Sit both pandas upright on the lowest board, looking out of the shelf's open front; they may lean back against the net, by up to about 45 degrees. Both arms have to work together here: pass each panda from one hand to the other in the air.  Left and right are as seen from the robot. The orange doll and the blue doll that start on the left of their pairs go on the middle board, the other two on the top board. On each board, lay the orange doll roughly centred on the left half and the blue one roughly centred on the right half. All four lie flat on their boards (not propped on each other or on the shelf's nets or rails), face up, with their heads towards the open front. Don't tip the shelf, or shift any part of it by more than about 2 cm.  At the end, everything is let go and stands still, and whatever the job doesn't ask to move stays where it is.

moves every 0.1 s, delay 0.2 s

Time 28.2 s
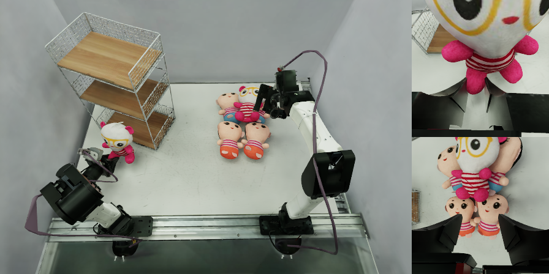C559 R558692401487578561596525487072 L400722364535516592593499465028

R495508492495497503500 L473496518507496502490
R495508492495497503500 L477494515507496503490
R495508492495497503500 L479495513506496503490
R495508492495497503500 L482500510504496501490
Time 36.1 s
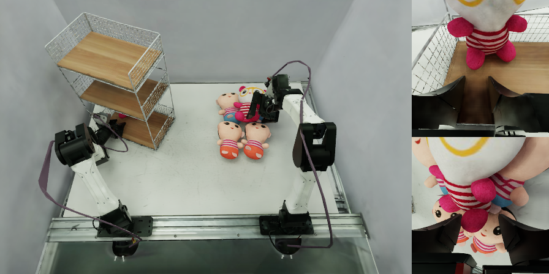C559 R555717408468586540593537496072 L393733412533509594594499467046

R497492505 L496487470501503502500
R497492505 L497487475502503502500
R497492505 L499486478503504503500
R497493505 L499486478503504503500
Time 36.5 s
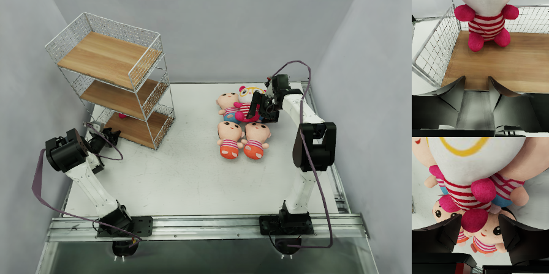C559 R555716408468586540593537496072 L391733401533510594594497467046

R498493504 L497485480503503503500
R498495503 L498485484504503504500
R499495502 L500485487504504504500
R499495502 L501486488504504504500
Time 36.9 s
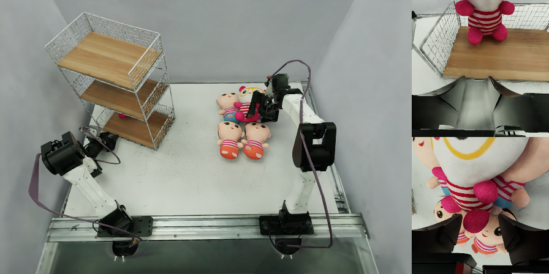C559 R554716409468585541593537497072 L389733395533510594594496467046

R499495502 L500486489504503504500
R499495502 L500486488504503504500
R499495502 L500486490504503504500
R499495502 L501486492504503504500
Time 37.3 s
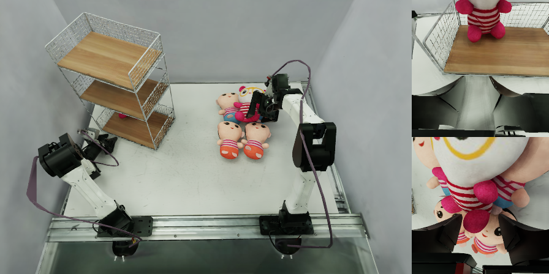C559 R554716409468585541593537497072 L389733393534510594594496466046

R499495502 L502486495504503504500
R499496501 L503486496503503504500
R499498500 L502487497503502504500
L502487497503502503500
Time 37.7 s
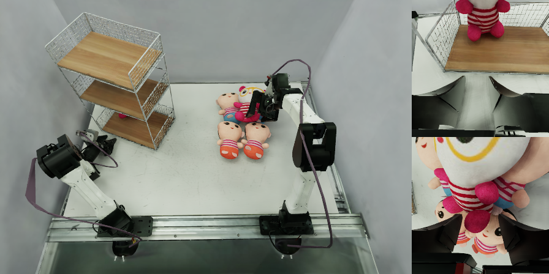C559 R554715410467585542593537497072 L388732391534510593594497466046

L502489497502502502500
L502490496502502502500
L502491496502502502500
L502490497502502502500
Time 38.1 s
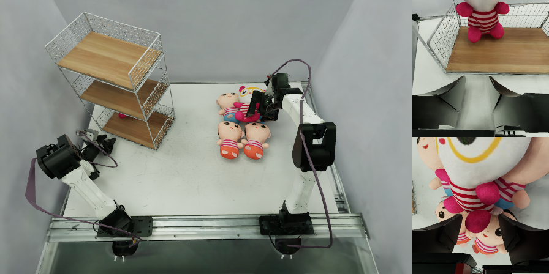C559 R554715410467584542593538497072 L388731392534509593594498466046

L502491497502502502500
L502490497502502502500
L502490497502502502500
L502490497502502502500
L502491496502502502500
L502491496502502502500
L502491497502502502500
L502493497
L502493498
L501493498
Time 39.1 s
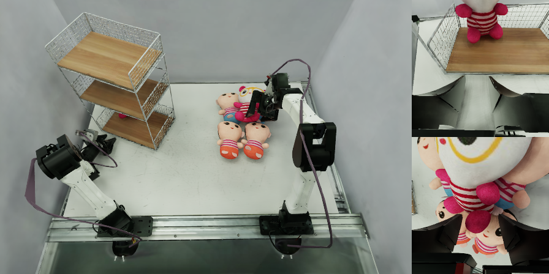C559 R554715410467584542593538497072 L388731391535509593594498465046

L501493498
L501493498
L501493498
L501493498
L501494498
L501496498
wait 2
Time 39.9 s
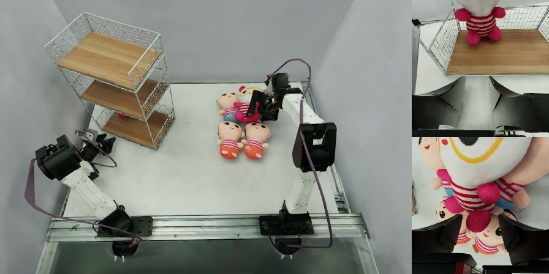C559 R554715410467584543593538497072 L389729391536508593593501464046

hold
hold
R500501499499500500460
R500501499499500500460
R501501499499500500460
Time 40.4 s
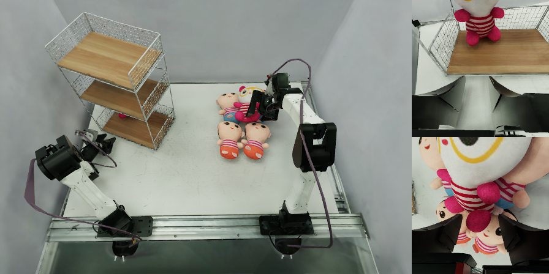C559 R554715410467584543593538497061 L389729391536508593593501464046

R501501499499500500461
R501501499499500500465
R501501499499500500466
R501501499499500500466
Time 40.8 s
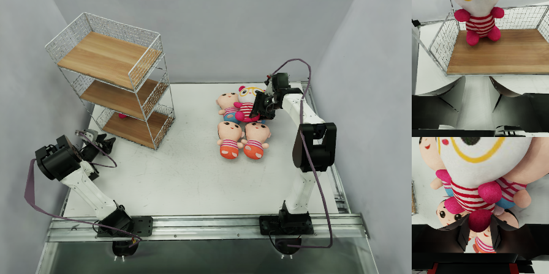C559 R554715410467584543593538497035 L389729391536508593593501464046

R501501499499500500466
R502495497 L510497493495499499500
R502489495 L521493485491498499500
R503483490497500500490 L529489478487497499500
R505476486495500500490 L530490478486496500500
R503464496501502499490 L529499480484496498500
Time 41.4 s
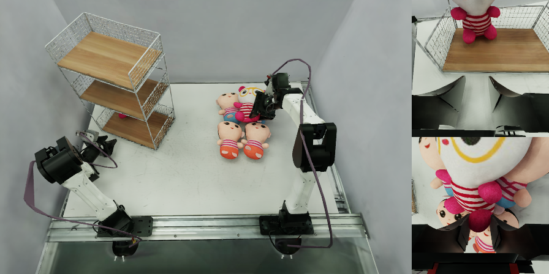C559 R554714408467585541593538497034 L393725386535512593594499465046

R501452508509503498490 L525510479482495496500
R499448516514504498490 L521515480482495495500
R487453514518504497490 L520513480483495496500
R474462511519503496490 L521509481485496497500
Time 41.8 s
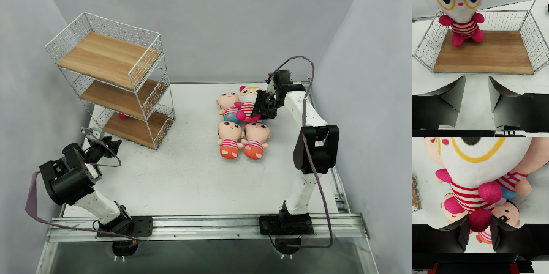C559 R554708407467585541593538496034 L401720381534520592594497466046

R465471507519502496490 L520505481487497497500
R460482505518502496490 L520504481488498498500
R463490506518504497490 L519505480488498498500
R466493508518505497490 L520506481488498498500
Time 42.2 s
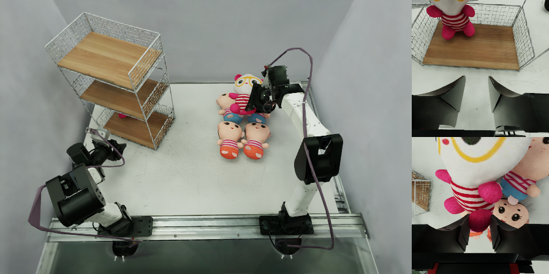C559 R542696406467577554593537505034 L408717375532528590595493468046

R466493509520505498490 L521506480489498498508
R464490510522505499490 L520506479489498498508
R465489511522506499490 L519507479489498497507
R464489510523506500490 L518506479488498497500
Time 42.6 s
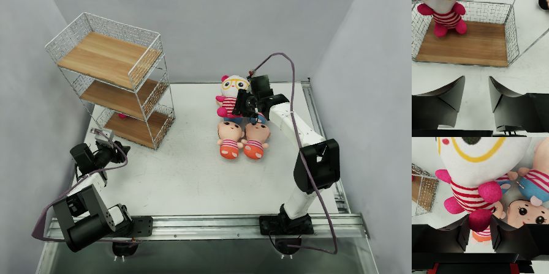C559 R529698402468572561594533510034 L414714370532533589595492468053

R464489509524506501490 L519507479488498496500
R466490508523506502490 L518507479487498496500
R467490504523506503490 L518506478488499496500
R467489503524506504490 L517506477487499496500
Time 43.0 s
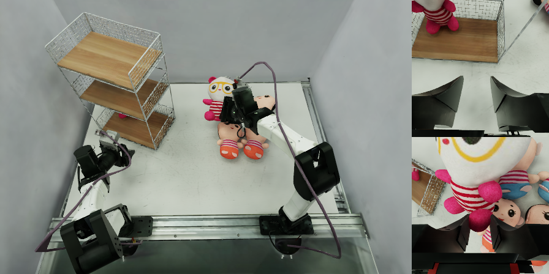C559 R516701398467563570594530517034 L420711365533536587594492468054

R469489501524507504490 L516505478488499496500
R469487497524506505490 L517502478489499496500
R470485494524507506490 L517499478489499497500
R473485493523507507490 L517496478490499497500
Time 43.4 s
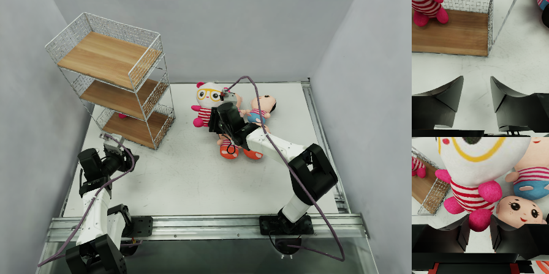C559 R504705392465553577593527524034 L426711358535541584594488467054

R474485489523507507490 L517493478491501497500
R475485488522506507490 L517491479492501497500
R476487486521506507490 L518491479492502497500
R477490483520506507490 L519491479493503497500
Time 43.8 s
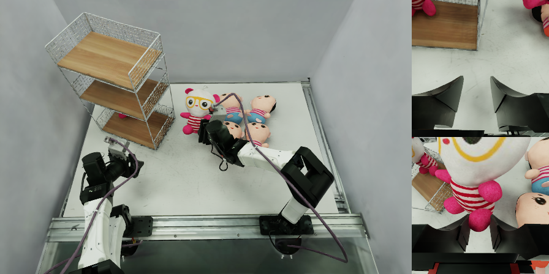C559 R495706384462541583592526530034 L431710352537544581593486465054

R479494482519506505490 L517490479493503496500
R481500481517506504490 L515489480494502496500
R483504478516506503490 L514486487497501496500
R485505476515506503490 L514482494500500497500
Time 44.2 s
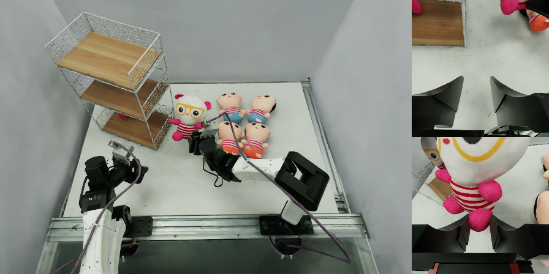C559 R484705373456524587589527537034 L438707344543546578590484460054

R487504476514506503490 L512479500503498497500
R494501487511507503490 L506482504502496497500
R498503492508507501490 L504488506501497498500
R501507495506506500490 L504493508499498499500
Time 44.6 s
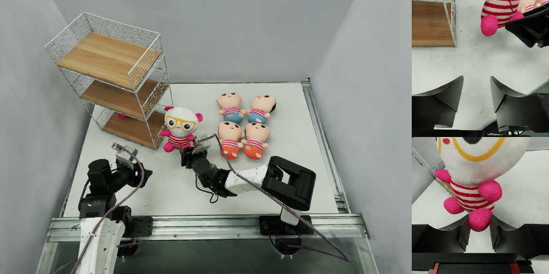C559 R477707362453514587587525543034 L443704341548543576588483455054

R500512493504505498490 L507496508499500499500
R499517491503503496490 L508496508499501499500
R499517492503503496490 L506497509500500499500
R502515495503503496490 L504497509500500499500
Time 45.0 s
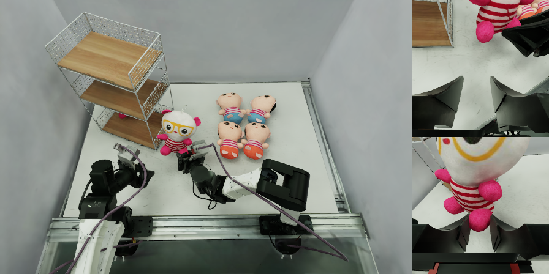C559 R475707358453510588586525544034 L445704341549545575587481454054

R503514498502504497490 L504498509
R503514498502504497490 L504500508499500499500
R502514498502504497490 L504502508
R502515497502503496490 L504503507498500500500
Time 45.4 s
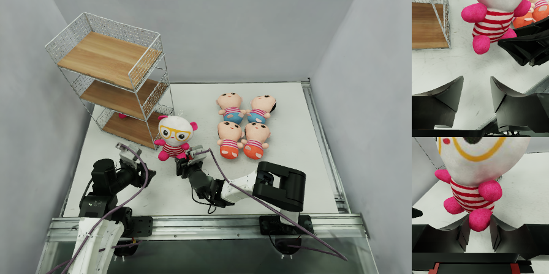C559 R474708355451510587586524545034 L446704341550544574586481453054

R503514499502503496490 L504503507
R504512502502504497490 L503502507
R506511504502505497490 L501501508
R506511504502505497490 L500500508
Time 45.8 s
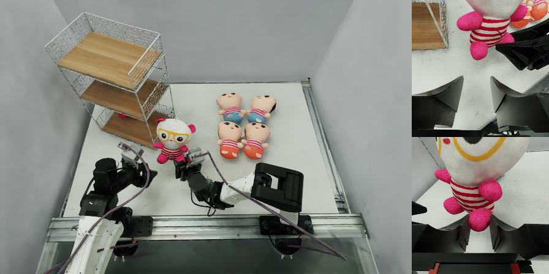C559 R473709354450510586585523547034 L448705341552545573585481451054

R506511504502505497490 L500501507
R506511504502505497490 L500501507
R506511504502505497490 L500501507
R506511504501505497490 L500501507
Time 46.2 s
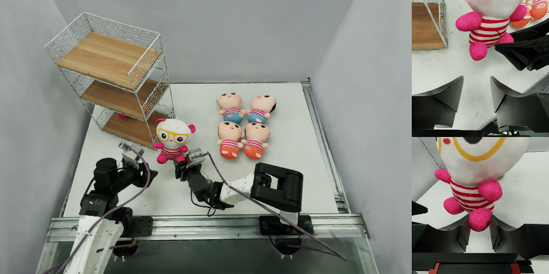C559 R473709353450510586585523547033 L448705341552545573585481451054

R506511504501504497490 L501501507
R506511504501504497490 L500501507
R506511504501504497490 L501501507
R506511504501504497490 L500501507
R505511504501504497490 L501501507
R505510504501504497490 L500501507
R504507503501503498490 L501501507
R503503503502503499490 L500501507
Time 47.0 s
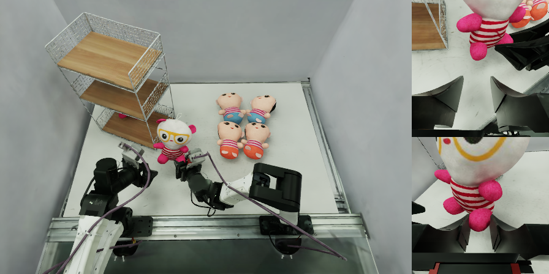C559 R473711354451510587586522546033 L448704341552545573585481451054

R503502502502503499490 L501501507
R503502502 L500501507
R502502502 L501501506
R502502502 L500501507
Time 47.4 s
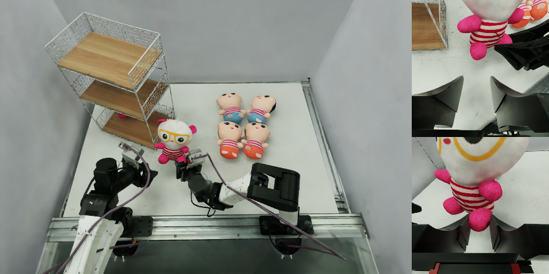C559 R473712354453510587587521545033 L448704341552545573585482451054

R502502501 L501501506
R501502501 L500501507
R501502501 L501501506
R501502501 L500501507
R501502501 L501501506
R501502501 L500501507
R501502501 L501501506
L500501507
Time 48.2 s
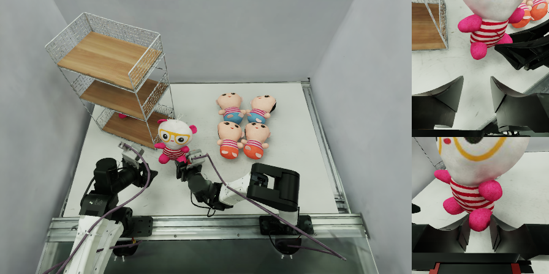C559 R474712354454510588588520544033 L448704341552545573585482451054

L501501506
L500501507
L501501506
L500501507
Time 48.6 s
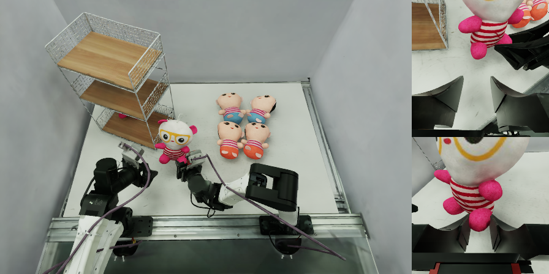C559 R474712354454510588588519543033 L448704341552545573585482451054

L501501506
L511506513498493500500
L521511519496488501500
L521510519496488500500
L511509528498485500500
L500504536502482498500
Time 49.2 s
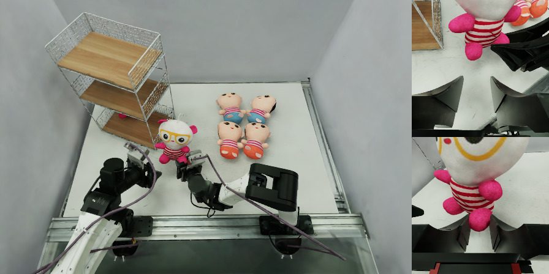C559 R474712355454510588588520543033 L456708340554550568583481448054

L503503535504487498500
L506501526503492498500
L507498523504495497500
L508496521504496497500
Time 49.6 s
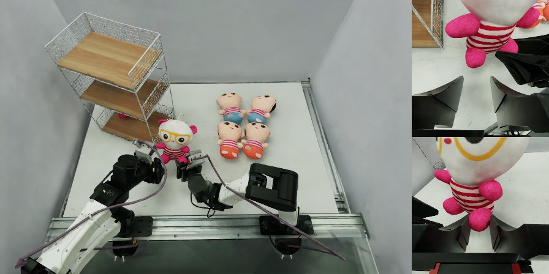C559 R474712355454510588588519543033 L455712347544552573590481460054

L508497520504496497500
L508499518503497498500
L507501516503497498500
L507501515502497498500
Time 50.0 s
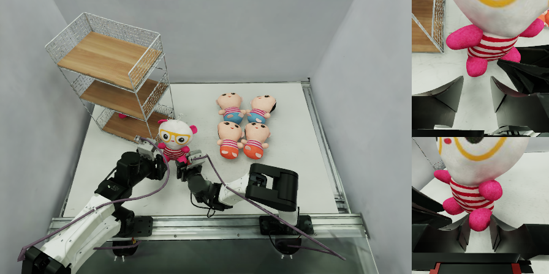C559 R474712355454510588588519543033 L456712350544550575590481460054

L507501515502497498500
L506499514503497498500
L505498512503498498500
L504497509503498498500
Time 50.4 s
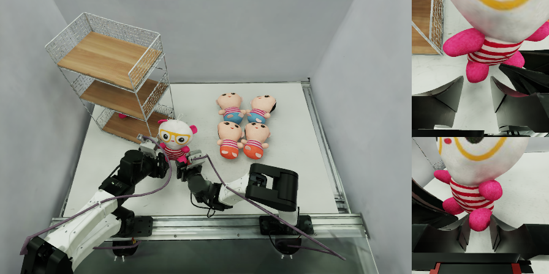C559 R474712355454510588588519543033 L457714353543551574590481461054

L504497508502498499500
L503499507
L503500506501498499460
L503499506501498499460
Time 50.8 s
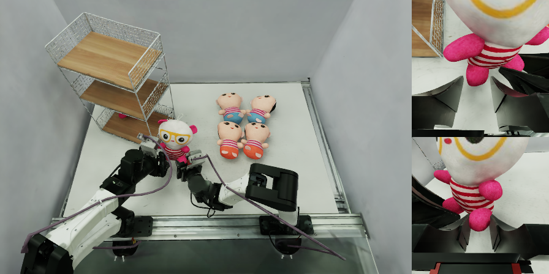C559 R474712355454510588588519543033 L457714354543550575590481461054

L503499506501498499460
L502499506501498499473
L502499507501498499473
L502499506501498499473
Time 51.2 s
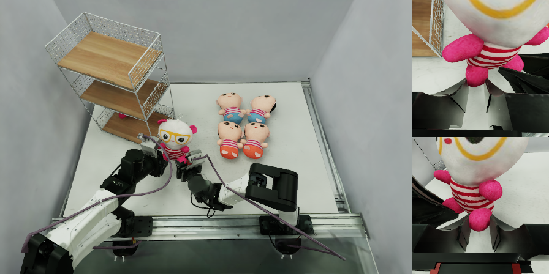C559 R474712354454510588588520543033 L458714354544550575590481461028

L503499506
L503499506
L503499506
L503500506
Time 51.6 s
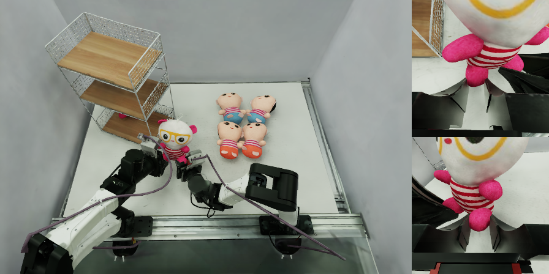C559 R474712355455509589588520543033 L458714354544550575590481460028

L503499506
L503499506
L503499506
L503499506
L503499506
L503500506
L503499506
L503499506
L503499506
L503499506
L502499506
L502499506
L503499506
L503499506
L503499506
L503499506
L503499506
L503499506
L503499506
L503499506
L503499506
L502499506
L501498505
R498498498 L500497504501497499490
R498498498 L499497504501497499490
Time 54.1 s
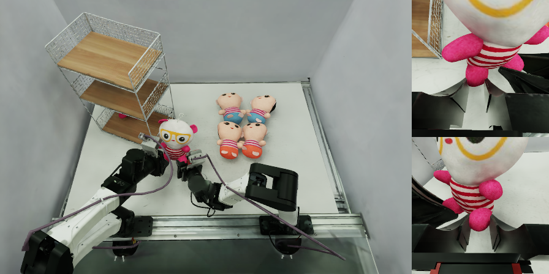C559 R475713355455510589589519542033 L458714354544550575590481460028

R498498498 L499497504
R498498498500498501522 L499497504
R498498499500499501522 L499497504
R498498498500499501521 L499497504
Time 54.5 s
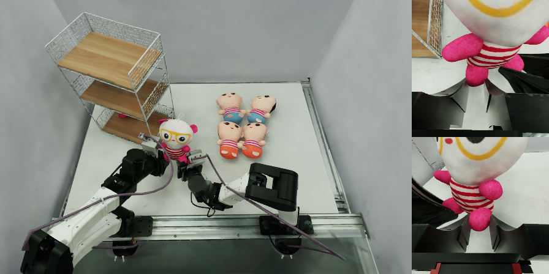C559 R475713355456510589589519542033 L458714354544550575590480461028

R499498499 L500497503
L501497503
L501497502
L501498501
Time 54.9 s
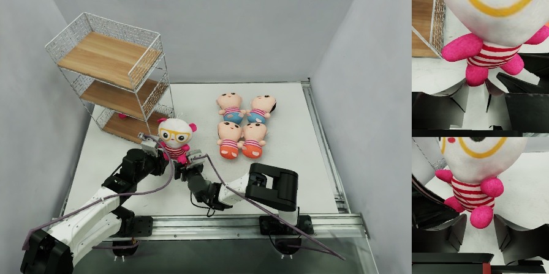C559 R474712355455510589588519543053 L458714355542550576591480463028

R503498492 L501498500
R506498486 L501498500
R513497473 L501498500
R522496465 L501498500
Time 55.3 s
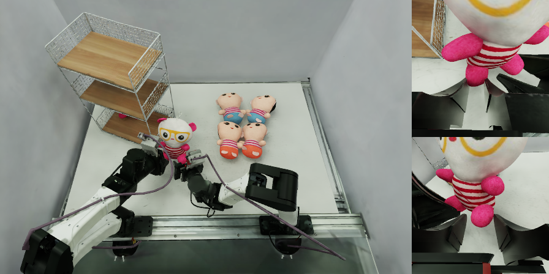C559 R474712354454510588588519544054 L458714355542550576591480463028

R532496461497501499500 L499497500504506500490
R542496468496505498500 L498497499508510500490
R541500483495508496500 L498497498508511500490
R546510499492510491500 L498495497510515500490
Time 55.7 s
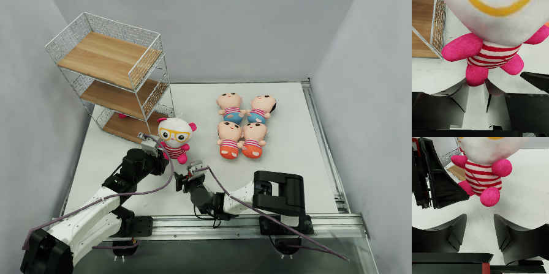C559 R477711341449511586585519548054 L457715355543548576590481461028

R550521509488511485500 L500493497512518500490
R557527517484511480500 L500493496514520499490
R562529522480512478500 L500493494515521499490
R559525524478511479532 L502492492516522499490
